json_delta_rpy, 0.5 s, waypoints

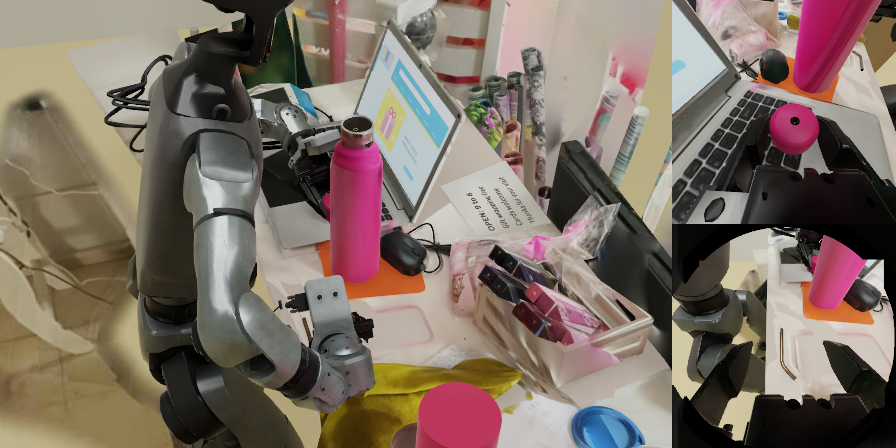R 109 -140 52, -5 88 -47, 100 6 -1, 81. L 186 130 34, 33 -84 -44, -92 -38 4, 49. Camera -25 -949 917, 15 75 -64, 98 -19 0

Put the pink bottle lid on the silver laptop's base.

{"right": {"position": {"x": 0.2, "y": 0.0, "z": -0.2}, "grip": 1.00}, "left": {"position": {"x": 3.6, "y": 4.1, "z": 0.7}, "rotation": {"roll": 0.5, "pitch": -1.0, "yaw": 0.0}, "grip": 0.83}}
